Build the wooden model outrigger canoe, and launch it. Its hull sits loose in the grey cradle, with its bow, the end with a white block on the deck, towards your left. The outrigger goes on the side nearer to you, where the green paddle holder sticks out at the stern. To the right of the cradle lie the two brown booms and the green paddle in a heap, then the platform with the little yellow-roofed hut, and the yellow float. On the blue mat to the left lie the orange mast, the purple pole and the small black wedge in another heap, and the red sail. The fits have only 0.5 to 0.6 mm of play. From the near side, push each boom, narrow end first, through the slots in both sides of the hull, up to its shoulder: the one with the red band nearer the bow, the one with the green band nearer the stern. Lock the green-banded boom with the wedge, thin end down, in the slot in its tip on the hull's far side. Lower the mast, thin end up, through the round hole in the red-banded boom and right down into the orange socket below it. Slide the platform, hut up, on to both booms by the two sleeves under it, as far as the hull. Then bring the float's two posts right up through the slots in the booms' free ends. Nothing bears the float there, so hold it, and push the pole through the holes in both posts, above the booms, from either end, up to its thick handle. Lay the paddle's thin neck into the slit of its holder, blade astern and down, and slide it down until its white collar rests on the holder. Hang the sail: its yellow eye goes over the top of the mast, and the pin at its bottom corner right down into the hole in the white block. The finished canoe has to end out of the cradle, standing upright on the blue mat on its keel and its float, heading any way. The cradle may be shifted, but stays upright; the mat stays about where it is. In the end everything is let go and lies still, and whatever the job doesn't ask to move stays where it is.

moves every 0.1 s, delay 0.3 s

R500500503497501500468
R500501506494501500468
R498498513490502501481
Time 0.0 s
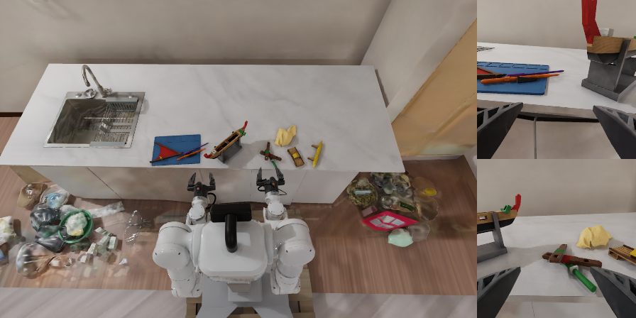C560 R532819418495514599600504504076e541791277 L442826413499518598600497502077e442792273

R498498518485503501500
R497494522484503501500
R498493524484503501500
R498493525484503501500
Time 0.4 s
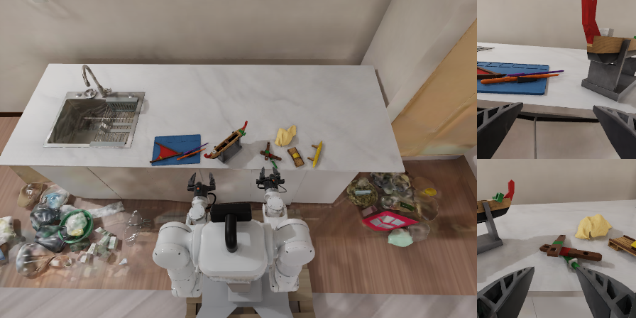C560 R532822421498531595600505500045e539793282 L442826413499518598600497502077e442792273

R498492525484504501500
R498493525484504501500
R498494524485503501500
R499493518491502500500
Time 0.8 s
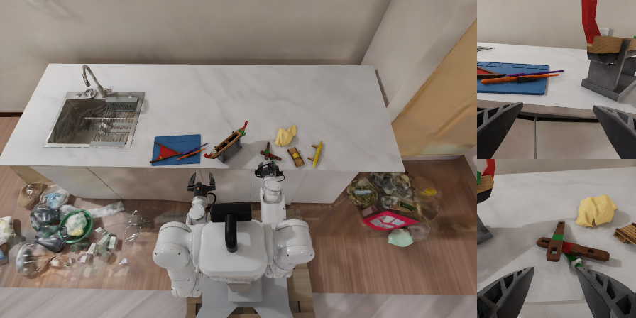C560 R532822429503556583600504494045e534794296 L442826413499518598600497502077e442792273

R499494515492502500500
R500501509489502500500
R498497508493501501500
R503497506492499498500e564493530
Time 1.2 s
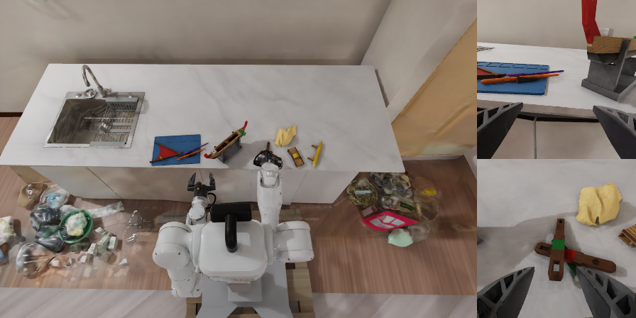C560 R531821435506569572599503490045e533793311 L442826413499518598600497502077e442792273

R505496508492500497500e550489532
R506497509489501497500e538484538
R506496510488502498500
R505494511491501498500
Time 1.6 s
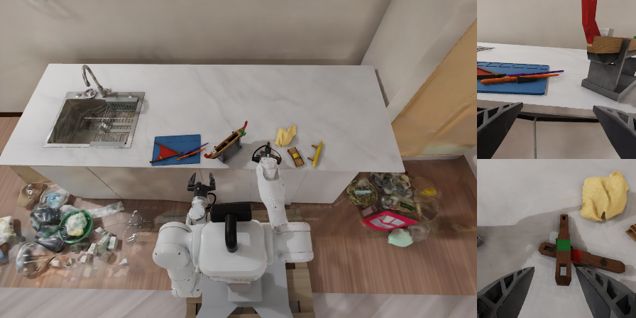C560 R529822437505576564599504487045e544791322 L442826413499518598600497502077e442792273

R502495508493501499500e510486525
R502497506494501499500
R503497505497501499500
R500498502e503496505
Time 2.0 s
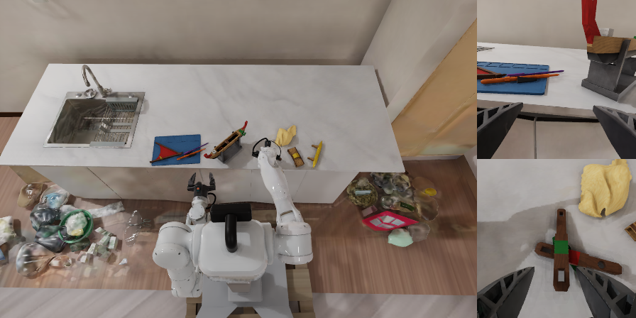C560 R530821439507585552599501485045e551786333 L442826413499518598600497502077e442792273

Re504498502
R502499501
hold
hold
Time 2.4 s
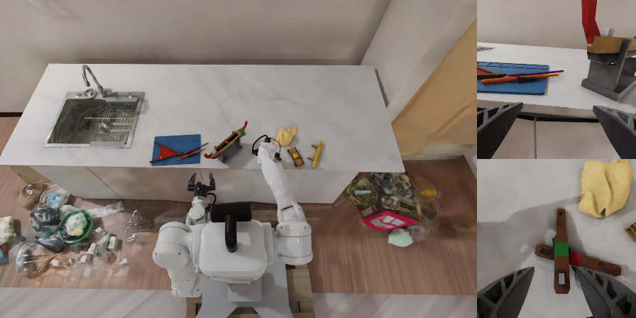C560 R530821440508587549599500484045e552784337 L442826413499518598600497502077e442792273

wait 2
R501508501500500501490
R504515502500501501490
R507519504500501500495
R505521507e519490508
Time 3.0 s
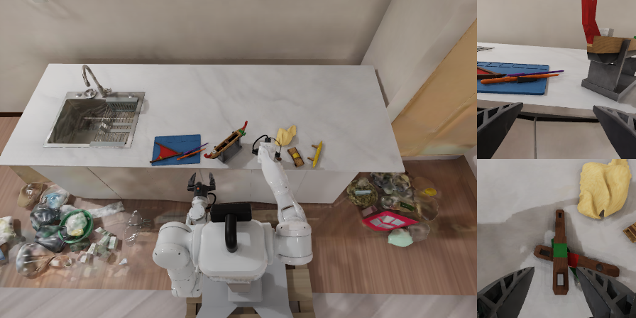C560 R530821441507586550599501484041e554783337 L442826413499518598600497502077e442792273

R504515506e520487510
R507508505
R503502503500501499464
R502501501500501499464
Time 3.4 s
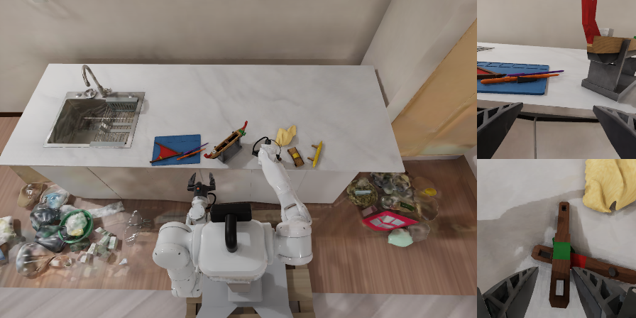C560 R531829443507587549599502483036e557781339 L442826413499518598600497502077e442792273

R500500501500500500478
R500500501500500500480
R500499500500500500480
R500499500500500500480
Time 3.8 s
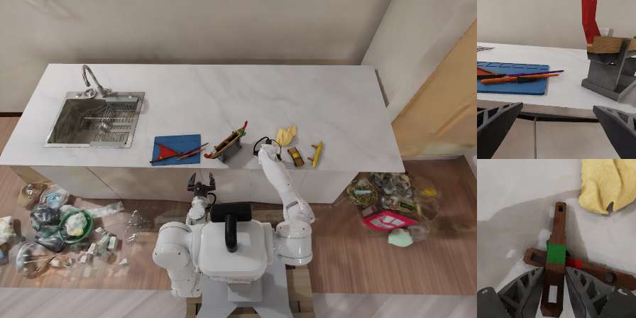C560 R532830444508587549599501483021e559780340 L442826413499518598600497502077e442792273

R499496500
R500492500
R497484500501498500490e514491505
R495479500502496501490e520488506
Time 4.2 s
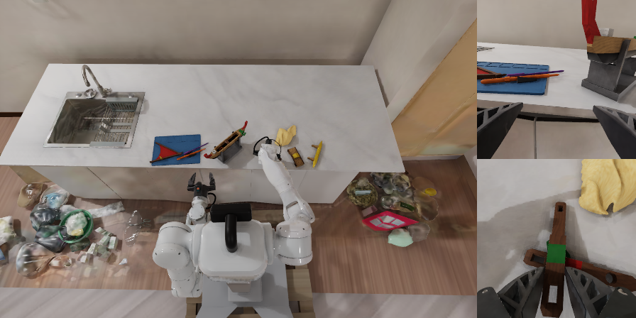C560 R532829444508587549598500483021e560779340 L442826413499518598600497502077e442792273

R495479500503490499490
R490483498504486500490
R485488496504484500490
R486490495504483500490e531481500
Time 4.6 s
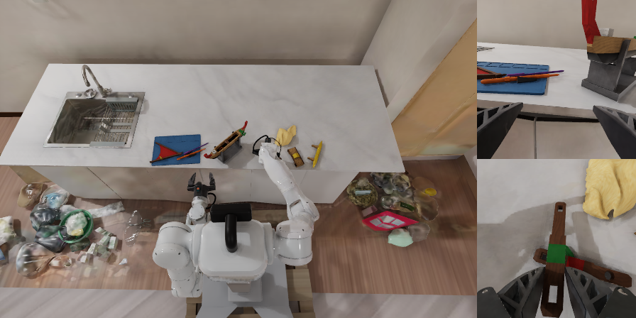C560 R529823443503586551599502490021e565776341 L442826413499518598600497502077e442792273

R485491494504482500490e533476503
R490487497505483499490
R488488497505483500490
R486489496505482500490
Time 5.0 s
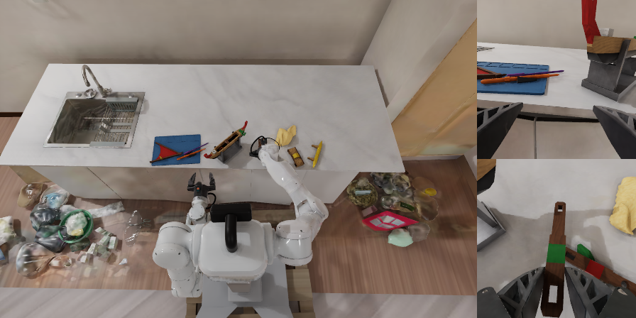C560 R521818441488583555599504515021e574772341 L442826413499518598600497502077e442792273

R486489495505483500490e521473505
R486489496504483500490e520471507
R496492499503490498490
R496492501503492499490
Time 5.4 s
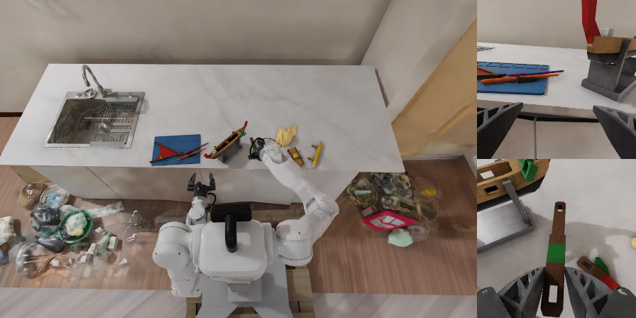C560 R514814439472579555591504540021e581765342 L442826413499518598600497502077e442792273

R489494499503489501490
R491494500503489501490e507483506
R495497501503491500490e505484506
R497497503503493499490
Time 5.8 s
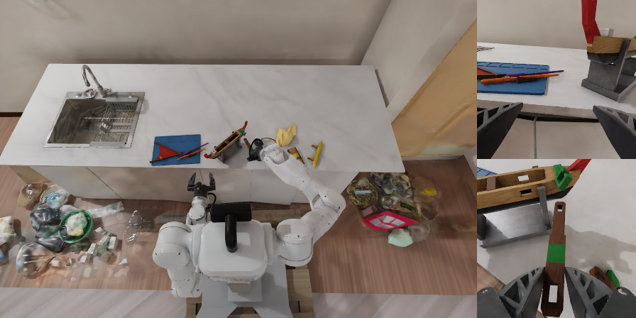C560 R509811438463576553583503555021e586758344 L442826413499518598600497502077e442792273

R495498503502494500490
R493499503502493500490
R494497503502495501490
R493497503502496501490
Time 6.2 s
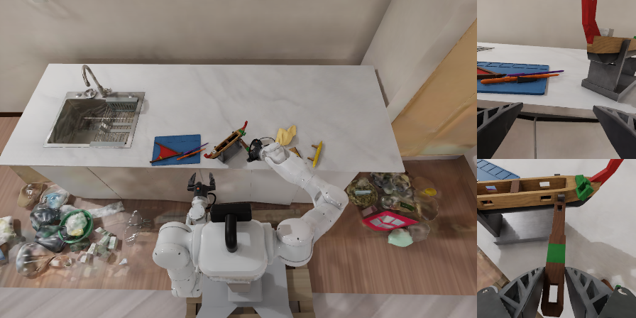C560 R507811438457575550576501564021e587754346 L442826413499518598600497502077e442792273

R491497503502495501490
R494498502501497500490e499493505
Re501494503
R501499501
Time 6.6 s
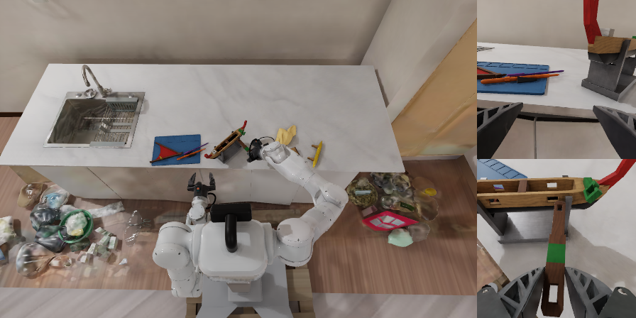C560 R505811438453574548571500570020e587752347 L442826413499518598600497502077e442792273

hold
hold
hold
hold
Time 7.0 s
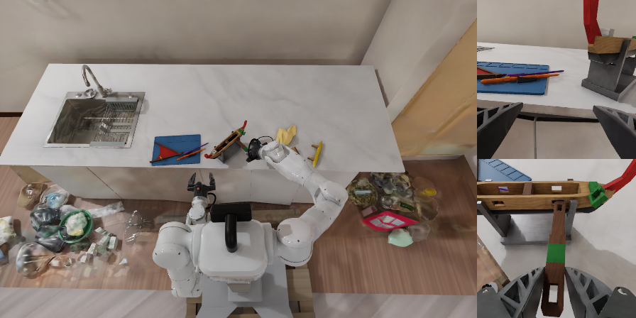C560 R505811438453574548571499570020e586751348 L442826413499518598600497502077e442792273

R501500500500498500490
R503500499499496500490
R506499501499496499490
R505499501499496499490
R504499500499496499490
R504499500499496499490
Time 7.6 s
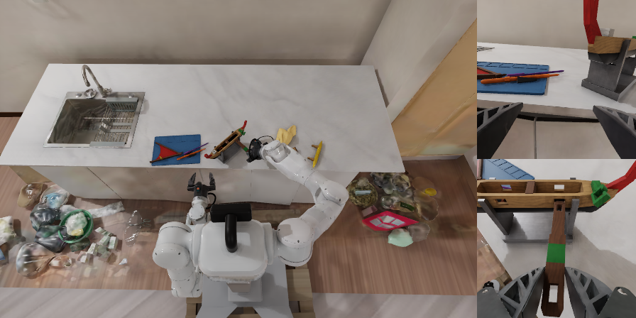C560 R505811438451574545568500573020e587750348 L442826413499518598600497502077e442792273

R501499502
R498500505
R494500505
R494500503
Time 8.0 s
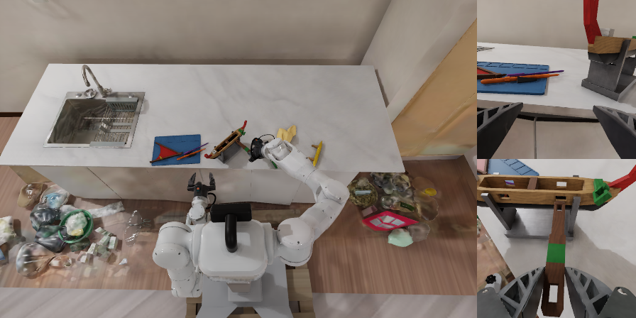C560 R507811438450575542565500576020e586748349 L442826413499518598600497502077e442792273

R494500503
R494500504e494495507
R493499505e494495508
R495499505
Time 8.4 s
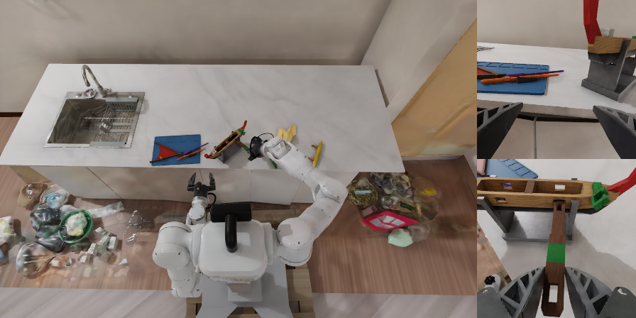C560 R505811440450575542565500576020e585748351 L442826413499518598600497502077e442792273

R495499504
R494499504
R493500505
R495500504
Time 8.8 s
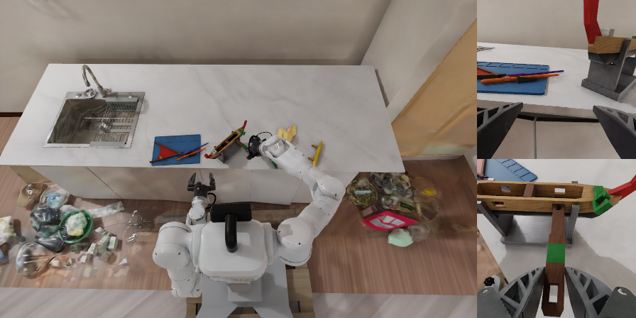C560 R503811442450575542565500576020e583747353 L442826413499518598600497502077e442792273

R495500503
R494499504
R493499505
R495500504
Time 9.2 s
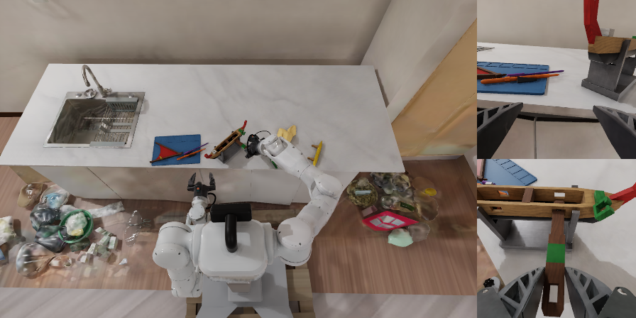C560 R502811443450575542565500576020e581747354 L442826413499518598600497502077e442792273

R495500503
R494500504
R493499505
R495499503
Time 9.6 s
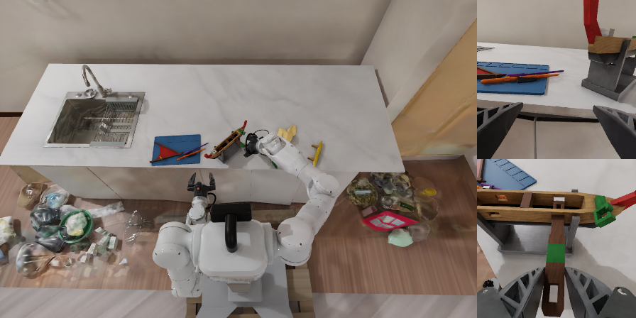C560 R500811445450575542565500576020e579748356 L442826413499518598600497502077e442792273

R495500503
R494500504
R493499505
R495499504e494495506
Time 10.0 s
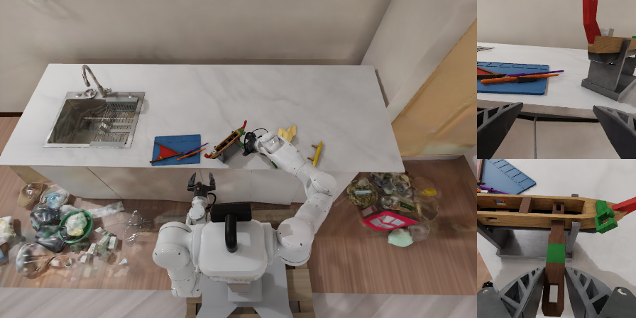C560 R498811447450575542565500576020e577747357 L442826413499518598600497502077e442792273

R495499504e494494506
R494499505
R493499505
R495499503
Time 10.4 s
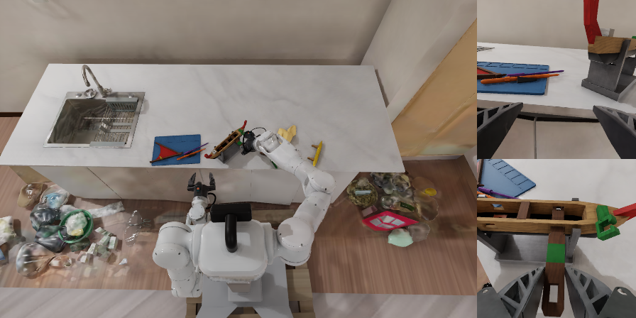C560 R496811448450575542565500576020e575747359 L442826413499518598600497502077e442792273

R497499501
R498499501
R498499500
hold
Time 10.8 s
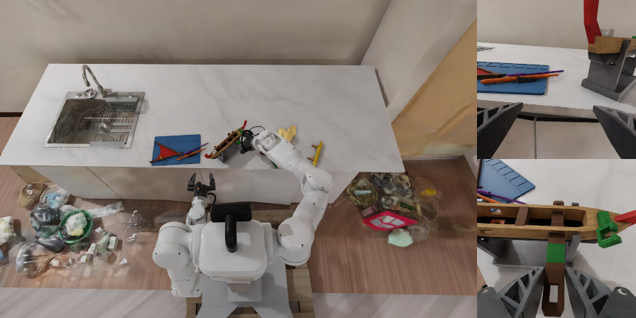C560 R495811450450576542565500576020e573746360 L442826413499518598600497502077e442792273

hold
R499499500500499500514 L506497502499502498460
R499499500500499500514 L511493503498504496460
R501496498500500500512 L521485506498508493466
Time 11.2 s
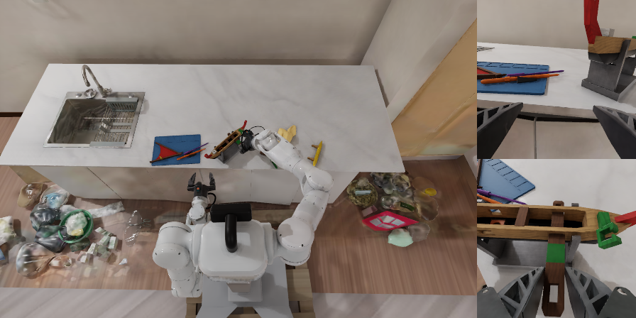C560 R495811450450576542565500576020e573746360 L442826413499518598600497502077e442792273

R505494496 L528480508497511491485
R506495497 L522483508498508494494
R512492495 L522482508498508494500
R517488491499499499500 L528482508496511491500
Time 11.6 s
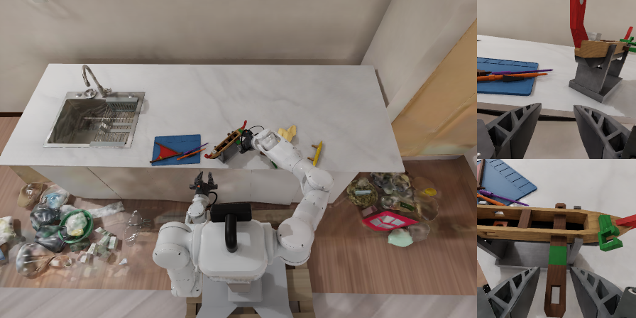C560 R495809449449575542564500577033e574745359 L450823415511523597599487492030e441792274

R517488493 L523480508498509493500
R524497495498498498512 L523481508498509493500
R532506493497496498512 L529481508497511491500
R533508497498497497507 L523481509498509493500
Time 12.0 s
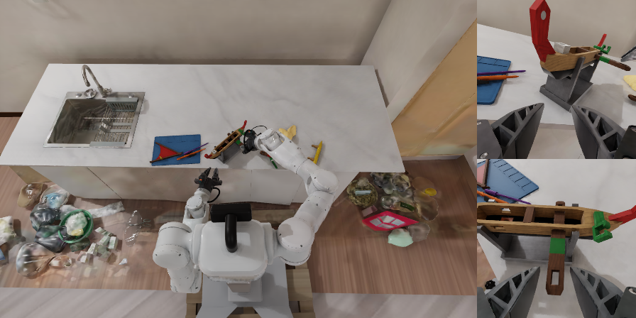C560 R499805446449576541563500577033e579743357 L459817418525525594595476481029e440793278

R533511498498497497500 L521483508498508494500
R533513497497495497500 L523483507497509493500
R539516497497496496500 L525482508497510492500
R525509500498498498500 L514489506499505495500
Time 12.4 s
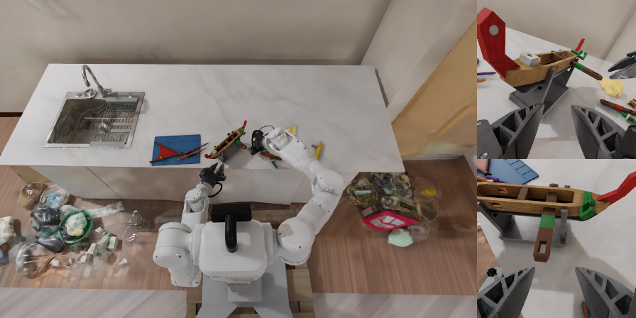C560 R509808444449578535558501582044e583741355 L469811421540526588589465470029e440795284

R525510499498497498500 L514489505499505496500
R530513497497495497500 L522487505497508493500
R538516497496496496500 L526482508497510492500
R525509500498498498500 L516489506498506495500
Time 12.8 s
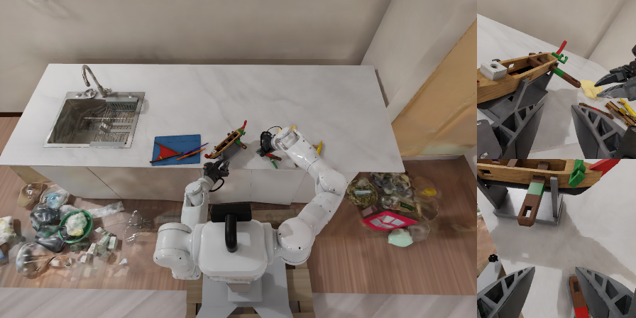C560 R520812443449581529552502585044e584739355 L477807422551525582582456463029e440796291

R523510499498498498500 L516488506498506495500
R528513496497495497500 L524486505497509493500
R534515497497496496500 L525482508498509492500
R524510499498498498500 L522485507497508493500
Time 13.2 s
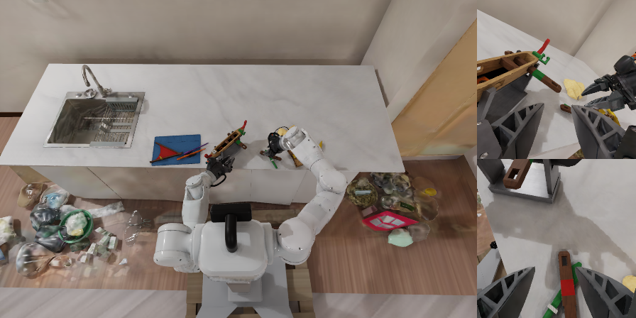C560 R530817442450584523547504588044e584738355 L485802425562523575573447456029e440796298

R514506499499498499500 L519487506497507494500
R509505499 L516488505498506495500
R507505498 L513491504499505496500e495498514
R506504498499499499500 L511493503499504497500e493498511
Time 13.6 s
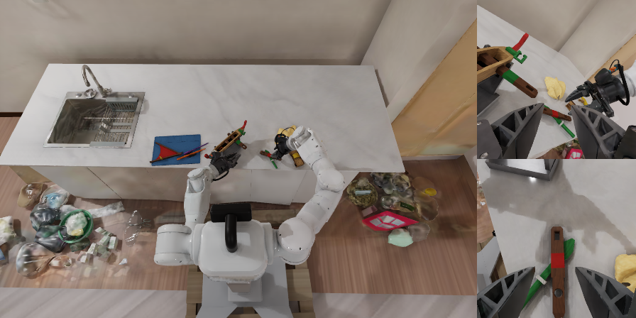C560 R540821442452586518543505590044e582739356 L494796427573519566561438450029e441795306

R506504498 L507497503
R504502499 L506497502499502498500
R502501499 L506496502499502498500
L507496502499502498500
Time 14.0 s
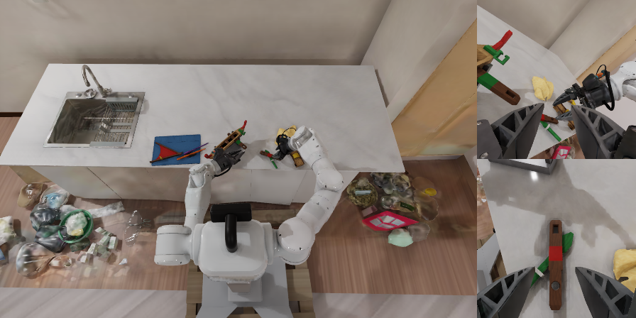C560 R542822441452586517542505591044e582739357 L499793428577517562556435448029e440795311

R502501499 L507495502499503498500e493498508
R502501499 L506496501499503498500e490498507
R502501499 L501499502
hold
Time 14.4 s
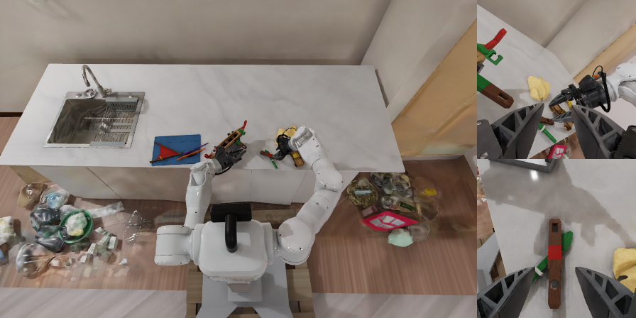C560 R542822441452586517542505591044e581739357 L501791429580515559551432448029e440794313

hold
hold
R497508501500500499491
R492515502501501499491
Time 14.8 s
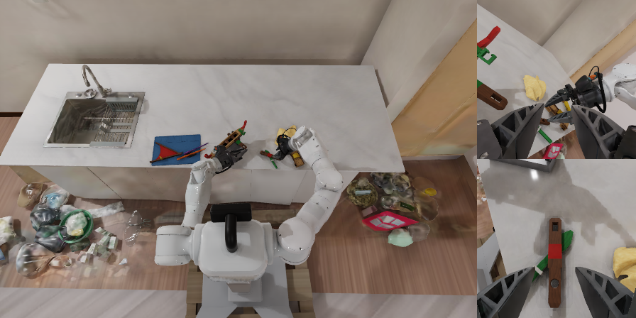C560 R543822441452586517542505591044e581740357 L502791429580515558551432447029e438794314

R487521502501500500495
R485522502
R489516502
R492510501
R496504501500500500464
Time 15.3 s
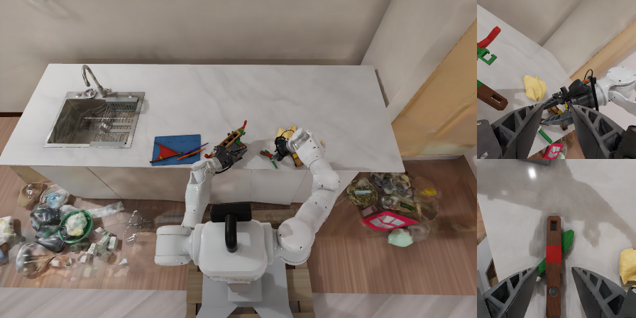C560 R540829442453587519542503591036e578742358 L502791429580515558551432447029e438794315

R497501501500500500464
R498500501500500500478
R499500500500500500481
R498500500500500500481
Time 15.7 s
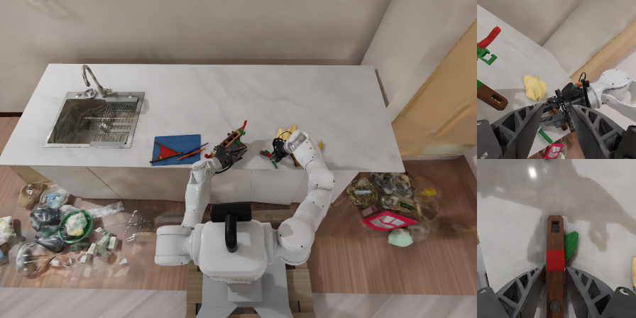C560 R538832442453587518542504591019e576744359 L502791429580515558551432447029e438794315

R499500500500500500481
R499495500
R499491500
R497482500502501502490
